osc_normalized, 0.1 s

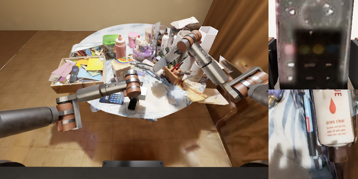R 751 -170 130, 48 16 -86, 60 -78 19, 72. L 559 -6 41, 23 -6 -97, -27 -96 0, 47. Base. Head 0 54. Camera 153 1 662, 61 -1 -80, 0 -100 1

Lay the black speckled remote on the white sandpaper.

[0.000, 0.000, 0.000, 0.000, 0.000, 0.000, -0.99, -0.003, -0.011, -0.026, -0.009, -0.002, -0.004, 0.02, 0.000, 0.000, 0.000, 0.000, 0.000]
